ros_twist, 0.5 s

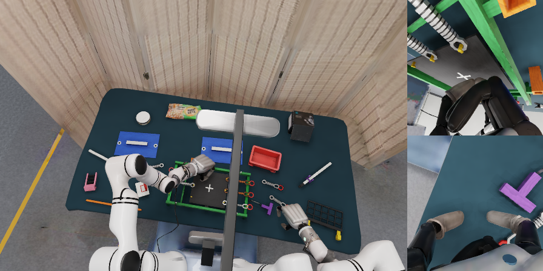R 235 -326 42, -6 16 -98, 94 35 0, 29, tips 14 94 120, 4 122 151, -8 77 94, -25 82 78, -43 75 77. L 387 23 75, -45 -41 -79, 80 -58 -15, 0, tips 14 98 106, 43 104 136, 34 76 79, 51 74 70, 61 80 51. Camera 14 26 1205, 46 3 -89, 10 -99 2

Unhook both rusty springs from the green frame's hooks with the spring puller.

right_twist: {linear: {x: 0.028, y: 0.024, z: 0.009}, angular: {x: 0.08, y: -0.02, z: -0.26}}
right_gripper: {position: 0.026}
right_thumb: {thumb_x: 0.000, thumb_y: 0.000, thumb_z: 0.000}
right_index: {index_x: 0.000, index_y: 0.000, index_z: 0.000}
right_middle: {middle_x: 0.000, middle_y: 0.000, middle_z: 0.000}
right_ring: {ring_x: 0.000, ring_y: 0.000, ring_z: 0.000}
right_little: {little_x: 0.000, little_y: 0.000, little_z: 0.000}
left_twist: {linear: {x: -0.001, y: 0.000, z: -0.001}, angular: {x: 0.00, y: 0.00, z: 0.00}}
left_gripper: {position: 0.000}
left_thumb: {thumb_x: 0.000, thumb_y: 0.000, thumb_z: 0.000}
left_index: {index_x: 0.000, index_y: 0.000, index_z: 0.000}
left_middle: {middle_x: 0.000, middle_y: 0.000, middle_z: 0.000}
left_ring: {ring_x: 0.000, ring_y: 0.000, ring_z: 0.000}
left_little: {little_x: 0.000, little_y: 0.000, little_z: 0.000}
